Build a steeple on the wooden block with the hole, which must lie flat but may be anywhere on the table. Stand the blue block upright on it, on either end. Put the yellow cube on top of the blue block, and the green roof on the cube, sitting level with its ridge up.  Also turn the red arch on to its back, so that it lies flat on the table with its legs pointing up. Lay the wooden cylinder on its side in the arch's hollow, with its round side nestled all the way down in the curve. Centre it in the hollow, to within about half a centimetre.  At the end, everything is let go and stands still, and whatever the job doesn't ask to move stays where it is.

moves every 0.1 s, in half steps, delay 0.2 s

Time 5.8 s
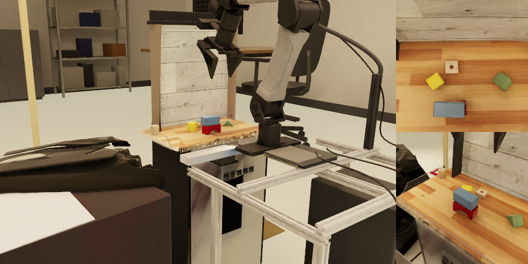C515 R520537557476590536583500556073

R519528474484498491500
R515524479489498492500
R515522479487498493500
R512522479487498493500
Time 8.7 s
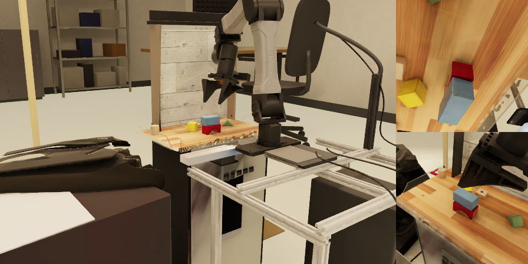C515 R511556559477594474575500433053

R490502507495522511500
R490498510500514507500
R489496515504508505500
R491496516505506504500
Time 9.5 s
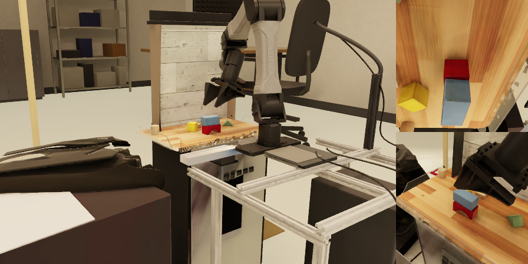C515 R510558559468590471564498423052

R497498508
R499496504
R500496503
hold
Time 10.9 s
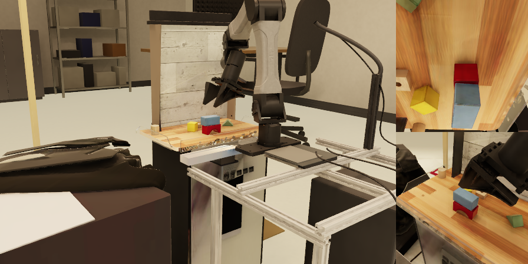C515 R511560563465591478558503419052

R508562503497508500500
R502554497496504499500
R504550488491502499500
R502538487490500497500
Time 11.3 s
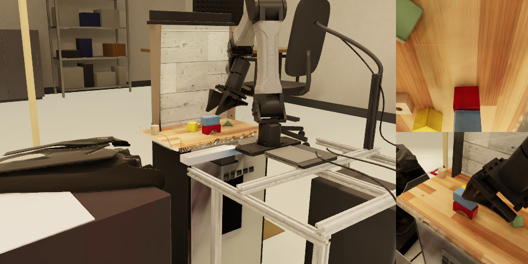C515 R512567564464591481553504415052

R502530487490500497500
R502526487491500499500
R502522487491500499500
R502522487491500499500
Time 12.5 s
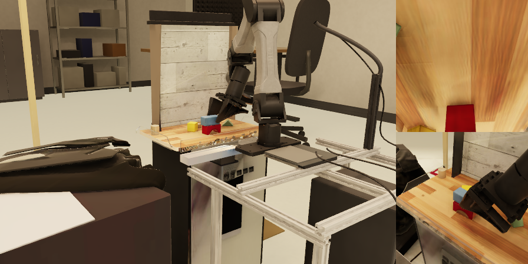C515 R513572562464591478553500415052

hold
R500498500500500500460
R500498500500500500460
R498490499501496498460
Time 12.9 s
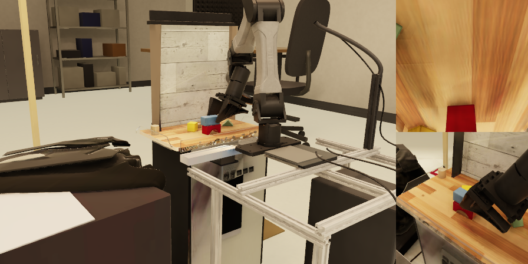C515 R513572562464591478553500415040

R500484497504494495476
R505470494504488491476
R510458493506484485476
R512450504519470474490
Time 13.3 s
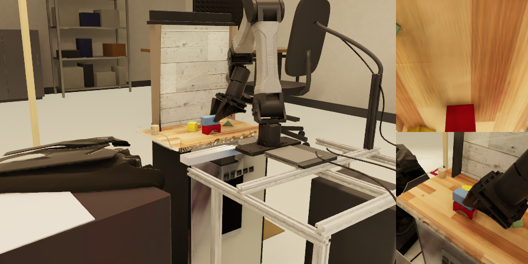C515 R513571562465591477553499415024

R513448509529458467490
R511456518541444461490
R510464524549438456490
R511472523553434454490
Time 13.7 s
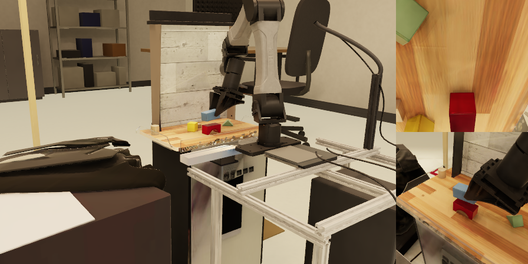C515 R513565563479596482566500425024

R511474523556434457490
R508470530560434462490
R502466538565434468490
R495466544570434475490
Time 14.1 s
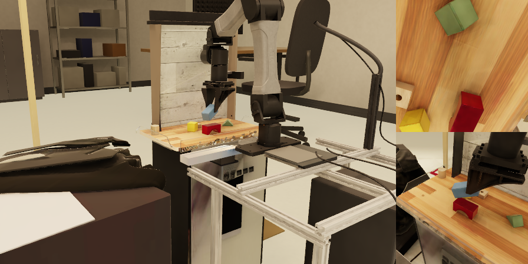C515 R511563563501600501587500451024

R493468540570432479490
R489468539571432485490
R482464541573434489490
R476462540574432497490
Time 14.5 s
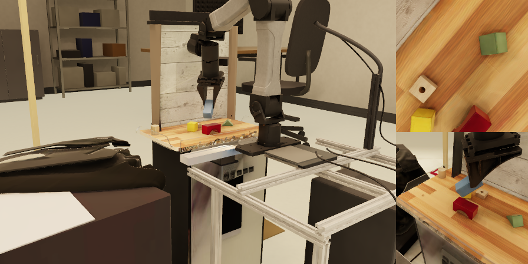C515 R510560565504595532599501484024

R469458536574432504490
R473456534570436509490
R475454534568438512490
R478458531562446513490
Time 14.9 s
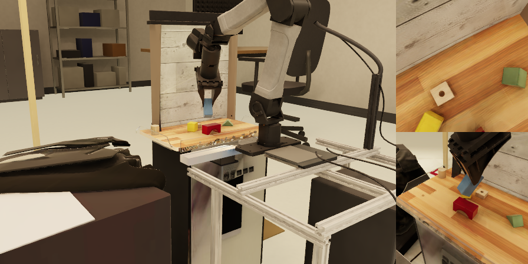C515 R508559566487581557598502518024

R478462524554450514490
R485476517539462511490
R495490514527474510490
R495490511518484506490
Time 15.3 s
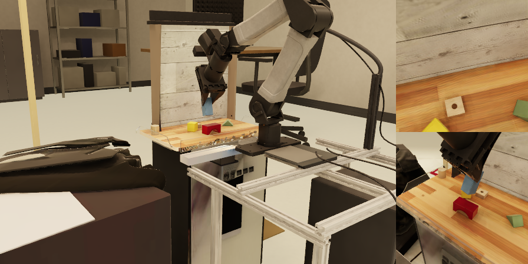C515 R508558566468565568591501542024

R491486509514490505490
R487478511512494504490
R490478510512496504490
R494482508510496503490
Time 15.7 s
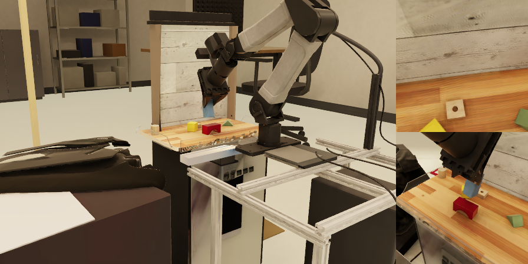C515 R508559567463562569589501546024

R495484506509498501490
R496486505506498502490
R498492503
R499496502
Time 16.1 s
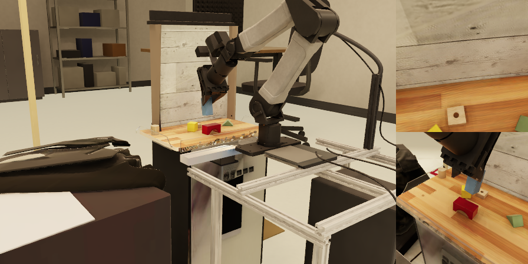C515 R507558568462559571588501547024

hold
hold
hold
R485492514508494506490
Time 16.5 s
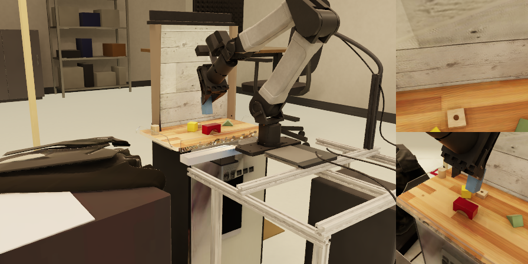C515 R507557568462559571588500547024

R470486528517488510490
R461490541524482515490
R459500547524482515490
R465512549521484512490
R463512547519486511490
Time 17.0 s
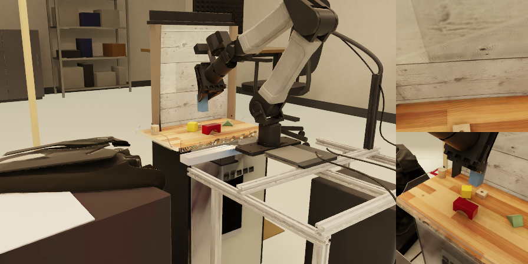C515 R503556572454550573585501553024

R467514545516488509490
R471516540514492508490
R480522530508496506490
R488530521
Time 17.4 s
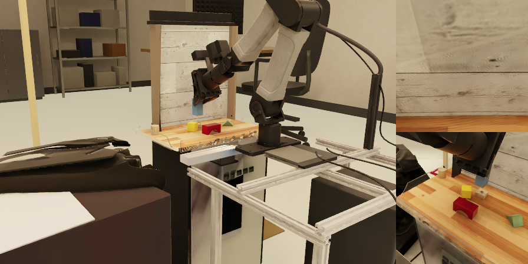C515 R499561579448544573582500557024

R496530512502500501490
R500528507
R502524504498500499490
R503522502
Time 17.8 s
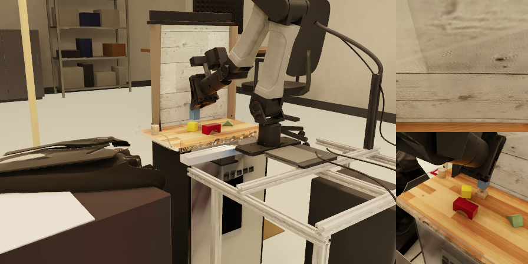C515 R497565580447543573581500558024

R504520501
R506520499
R506518499
R506516499
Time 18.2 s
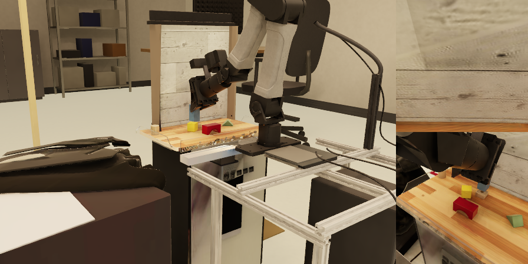C515 R497566581447542574581500558024

R506516499
R506518499
R504516498
R504510498
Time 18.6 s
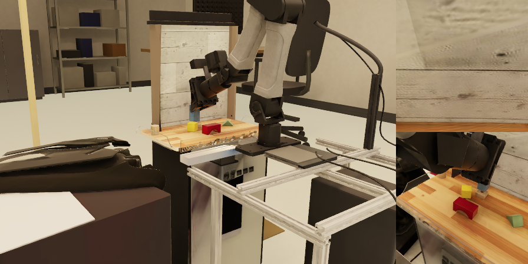C515 R497567581447542574581500558024

hold
hold
hold
hold
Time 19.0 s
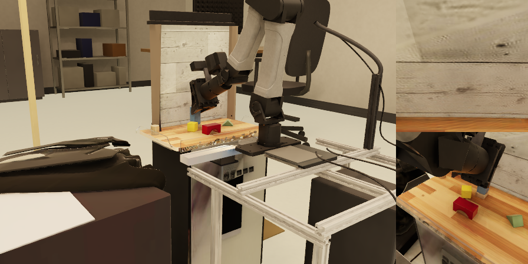C515 R498568581448544573581500558024

R500498497498502499530
R497496493496502499530
R509492484492508497528
R521488478487514493507
R532492466478526486500
R539504459468536479500
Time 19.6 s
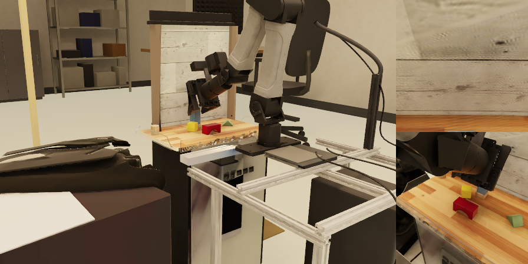C515 R499568579449545573582500557054

R540506455459546475500
R545506451454554474500
R546502450450560476500
R548500448448564480500
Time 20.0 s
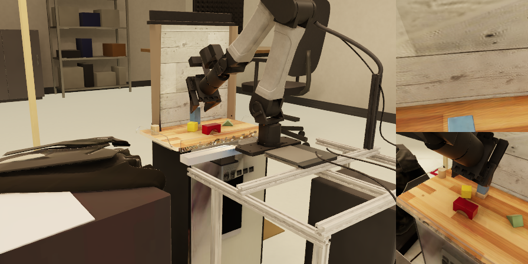C515 R501566575464559573590500544053

R544504446441566482500
R539512439436566483500
R535514434431566487500
R532510432431568489500
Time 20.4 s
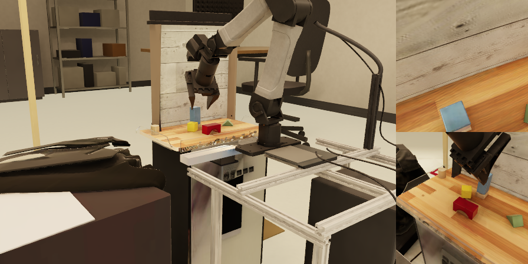C515 R502563571486576563598504517053

R525504434430570498500
R521500436430570504500
R516496440430570511500
R508494441431570517500
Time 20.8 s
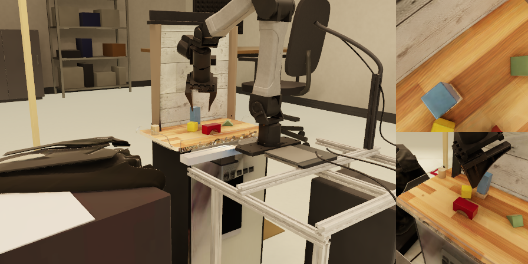C515 R504564566503592538599503485053

R505496442433568521500
R505500442435566522500
R502496457447558526500
R494490471457552528500
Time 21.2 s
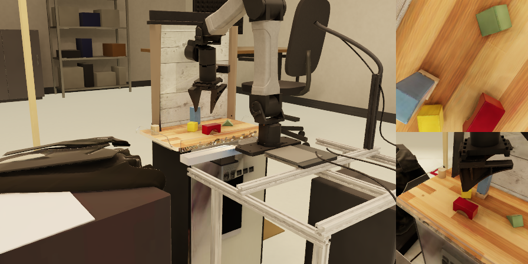C515 R506565561502600508587502452053

R498492479469540522500
R505502476472530514500
R506504475480518508500
R504502478486510502500
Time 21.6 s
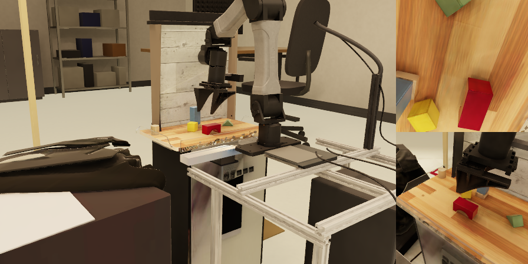C515 R507564560489599493574503433053

R500500483490506500500
R501498486491504499500
R502498487492504497500
R502498487492504497500
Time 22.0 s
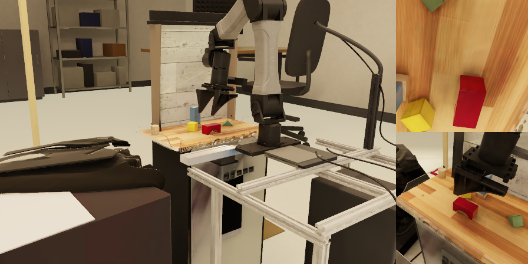C515 R507565559487599490572503431053

R501498488494502498500
R500500493
R501500496
hold
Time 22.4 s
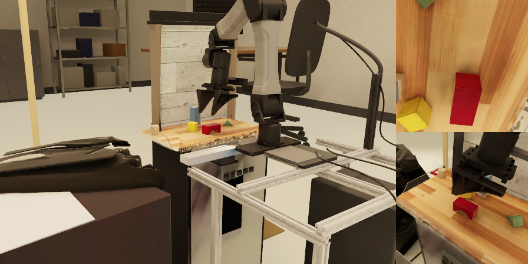C515 R508565558488598488571500430053

hold
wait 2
R499510514499502512500
R500520527495506524500
R516542539493512527500
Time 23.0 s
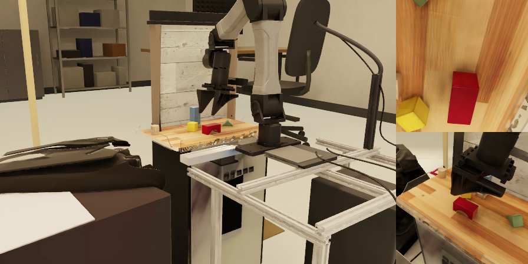C515 R507565557487598487571500429053

R531558545491514526500
R532562538494510518500
R524560532499506512500
R511544515503502507500
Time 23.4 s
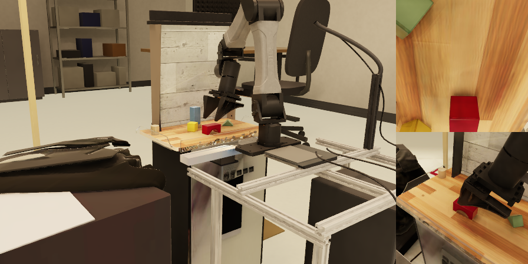C515 R513573562476595480562499421053

R506530502500498503500
R502516501
R500508503
R499504504
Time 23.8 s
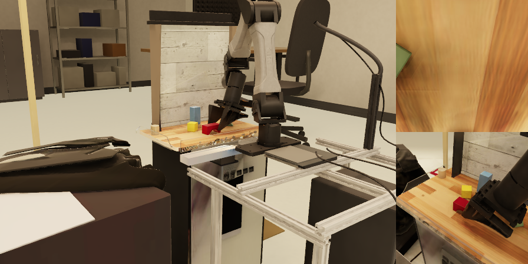C515 R514579563474594478560498420053

R499502504505498504500
R499502504505498504500
R502502504
R502502504
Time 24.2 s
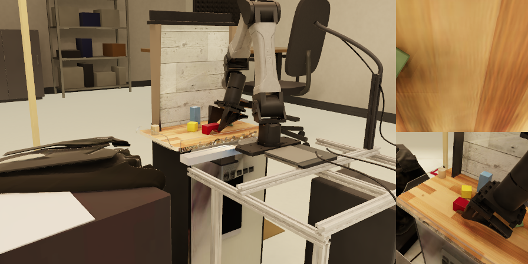C515 R514579563473594478560498420053

R502500504
hold
hold
hold
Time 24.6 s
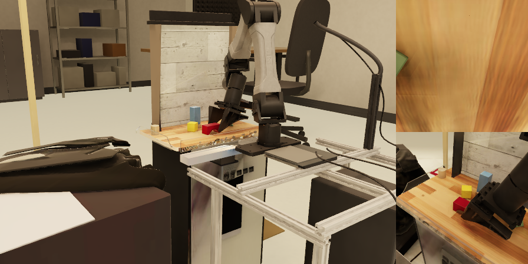C515 R514580563473594478561499421053

hold
hold
R500498500501500498460
R500496500501500498460
R499490502502500497461
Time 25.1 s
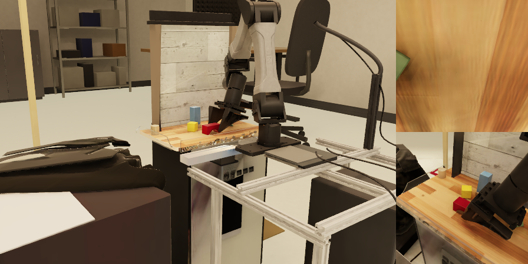C515 R515580563473594479561500421039

R499482504502500494474
R507472500505500486475
R518464496505500479475
R530458510520498465490
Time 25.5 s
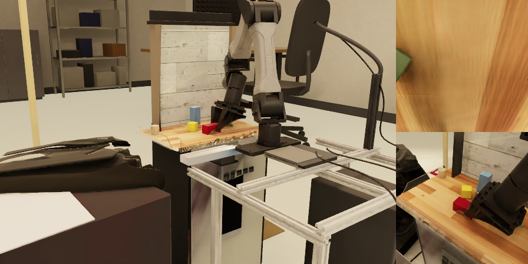C515 R515579563473594479561500421026

R538456523534498453490
R545456533548498441490
R552454538555498434490
R556456536558500431490
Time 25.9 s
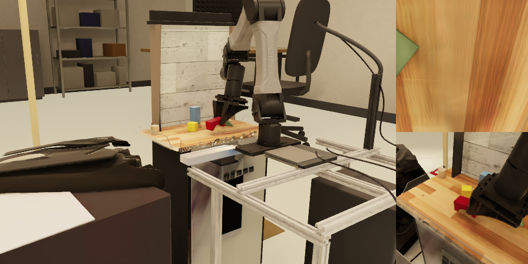C515 R519573564490599493563500423026

R559462531559502429490
R562466527561504430490
R560468529562504431490
R555466533567504435490
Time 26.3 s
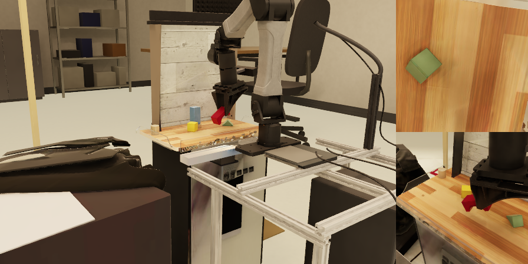C515 R524566567520596521568502427026

R550462536570502437490
R545468533570500442490
R541472532567500445490
R535478530564500453490
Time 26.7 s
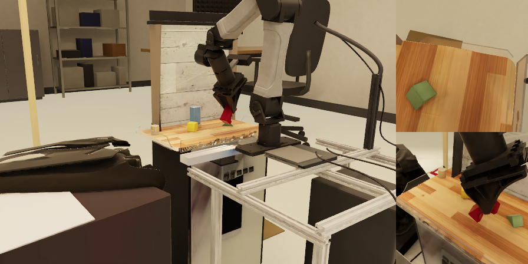C515 R530564568545576547572500431026

R528478530561500460490
R520488527555498468490
R512498524550498472490
R510514517535498479490
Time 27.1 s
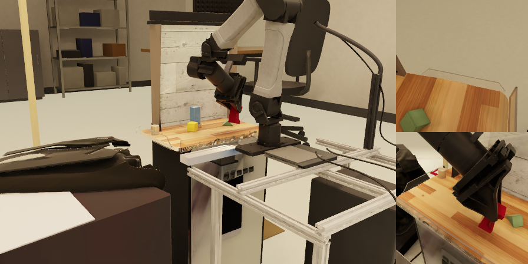C515 R535564569557550565575500434026

R508526513526498484490
R506524509517500490490
R501522506510500493490
R494510508508498496490
